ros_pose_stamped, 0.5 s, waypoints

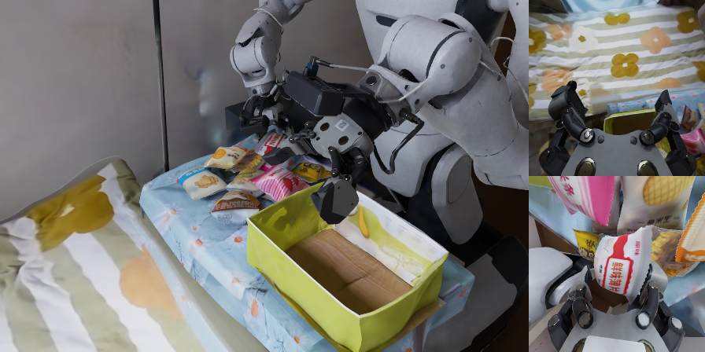R 229 -206 99, -5 39 -92, 46 -81 -37, 85. L 563 251 376, 81 -10 -58, -12 -99 1, 121. Camera 847 598 711, -48 -67 -57, -81 58 0
right_pose: {position: {x: 0.2288, y: -0.2063, z: 0.0986}, orientation: {x: -0.951, y: -0.237, z: -0.023, w: 0.198}}
right_gripper: {position: 0.0854}
left_pose: {position: {x: 0.5626, y: 0.2510, z: 0.3765}, orientation: {x: 0.887, y: -0.054, z: 0.458, w: 0.031}}
left_gripper: {position: 0.1206}

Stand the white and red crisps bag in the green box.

right_pose: {position: {x: 0.2287, y: -0.2062, z: 0.0986}, orientation: {x: -0.951, y: -0.236, z: -0.023, w: 0.199}}
right_gripper: {position: 0.0762}
